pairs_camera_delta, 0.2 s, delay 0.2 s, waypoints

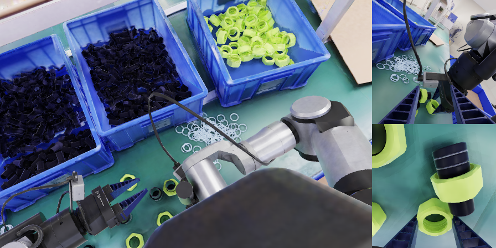R 61 236 816, 0 38 93, 69 -67 27, 47. L -115 154 652, 81 -51 30, 51 36 -78, 48. Camera 862, 0 -38 -92

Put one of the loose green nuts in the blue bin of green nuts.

R: position x=+2 y=-5 z=-14 rotation rx=-0.1 ry=+0.3 rz=+0.1 grip=-45 | L: position x=+0 y=+0 z=+0 rotation rx=-0.2 ry=+0.3 rz=+0.0 grip=-1
